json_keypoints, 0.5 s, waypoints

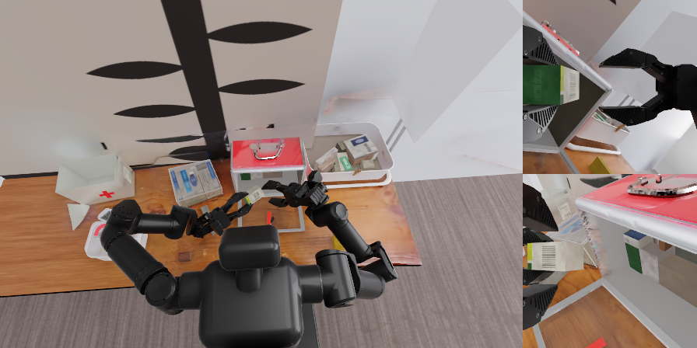R 413 -74 239, 39 69 -61, -52 -38 -77, 65. L 416 11 198, 56 -83 3, -51 -38 -77, 43. Camera -146 -41 1357, 51 -1 -86, -6 -100 -2
{"right": {"points": [365.5, -156.7, 311.7, 434.9, -57.7, 271.7, 391.0, -90.0, 206.3]}, "left": {"points": [349.2, 110.6, 193.9, 400.2, -0.6, 173.2, 432.8, 23.2, 221.9]}}

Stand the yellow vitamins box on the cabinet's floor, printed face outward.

{"right": {"points": [371.0, -149.5, 306.0, 439.0, -51.4, 264.3, 398.5, -81.5, 203.0]}, "left": {"points": [349.0, 110.5, 193.9, 401.3, 0.2, 175.1, 431.2, 22.1, 220.0]}}
